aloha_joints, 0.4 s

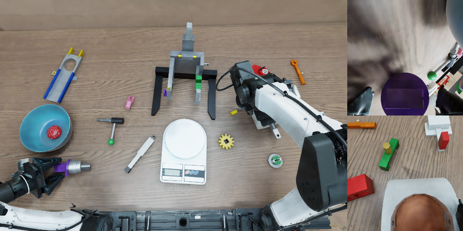R joints 14 104 68 -49 46 90, 350 -294 117, 23 -68 -69, -97 -24 -8, 89. L joints 71 116 56 -61 41 11, 173 412 34, 50 -58 -64, 75 -8 66, 56. Camera 65 26 792, 35 0 -94, -3 -100 -1
[1.242, 2.027, 0.986, -1.073, 0.721, 0.195, 0.62, 0.250, 1.814, 1.184, -0.863, 0.796, 1.564, 0.98]

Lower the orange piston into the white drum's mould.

[1.238, 2.027, 0.981, -1.069, 0.727, 0.188, 0.62, 0.235, 1.844, 1.144, -0.862, 0.788, 1.532, 0.99]
